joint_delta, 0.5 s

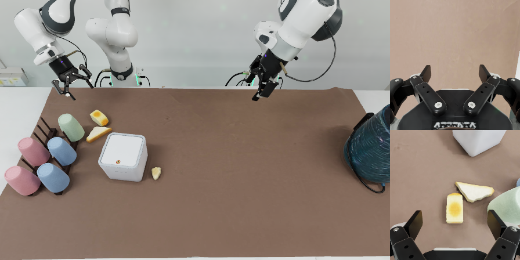R joints -19 -43 -19 -165 31 125 -100, 332 -484 153, 39 48 -79, 78 -63 0, 88. L joints -26 -18 3 -122 -19 112 71, 450 175 289, 3 -34 -94, -100 -8 0, 87. Camera 1057 -55 879, -59 4 -80, 2 100 3

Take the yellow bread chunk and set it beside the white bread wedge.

R500500500497500500500500 L500500500500500500500501
